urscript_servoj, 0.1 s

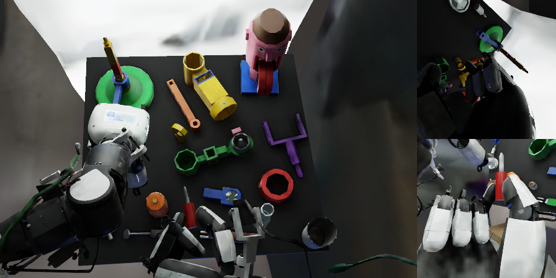R joints -23 -54 11 -97 -16 -62, 284 18 197, 63 1 -78, 14 -98 10, 14, tips 43 86 59, 44 47 64, 24 70 -1, 38 69 -17, 50 68 -32. L joints 8 -58 38 66 63 -14, 408 119 132, -4 -27 -96, 99 11 -7, 50, tips 22 -104 78, 21 -27 80, 20 -72 15, 37 -71 4, 53 -69 -8. Camera 150 -3 854, 37 -2 -93, -3 -100 0
servoj([-0.4009, -0.9400, 0.1864, -1.7004, -0.2788, -1.0815]) # right
rq_move(216) # right
set_thumb([0.043, 0.086, 0.059]) # right
set_index([0.044, 0.047, 0.064]) # right
set_middle([0.024, 0.070, -0.001]) # right
set_ring([0.038, 0.069, -0.017]) # right
set_little([0.050, 0.068, -0.032]) # right
servoj([0.1473, -1.0204, 0.6648, 1.1454, 1.1027, -0.2400]) # left
rq_move(123) # left
set_thumb([0.022, -0.104, 0.078]) # left
set_index([0.021, -0.027, 0.080]) # left
set_middle([0.020, -0.072, 0.015]) # left
set_ring([0.037, -0.071, 0.004]) # left
set_little([0.053, -0.069, -0.008]) # left

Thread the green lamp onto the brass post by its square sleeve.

servoj([-0.3100, -0.6692, 0.1966, -1.6301, 0.0317, -1.0582]) # right
rq_move(255) # right
set_thumb([0.043, 0.087, 0.059]) # right
servoj([0.2658, -1.0384, 0.6330, 1.3301, 1.1399, -0.5115]) # left
rq_move(94) # left
set_thumb([0.022, -0.105, 0.078]) # left
